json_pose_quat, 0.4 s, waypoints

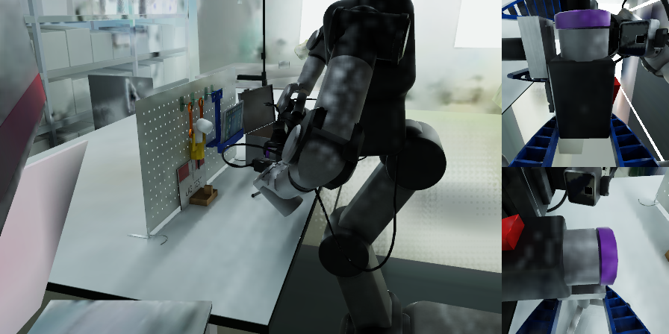R 246 -68 93, 1 87 -50, 100 -2 -1, 43. L 166 -56 154, -2 -100 0, 2 0 100, 50. Camera -49 1175 575, 27 -90 -34, -96 -29 0
{"right": {"position": [0.246, -0.068, 0.093], "rotation": [0.355, -0.620, -0.603, -0.355], "gripper": 0.043}, "left": {"position": [0.166, -0.056, 0.154], "rotation": [0.706, 0.708, -0.001, -0.012], "gripper": 0.050}}

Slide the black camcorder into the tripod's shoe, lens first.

{"right": {"position": [0.246, -0.062, 0.090], "rotation": [0.353, -0.616, -0.607, -0.357], "gripper": 0.020}, "left": {"position": [0.169, -0.056, 0.154], "rotation": [0.707, 0.708, -0.001, -0.011], "gripper": 0.009}}
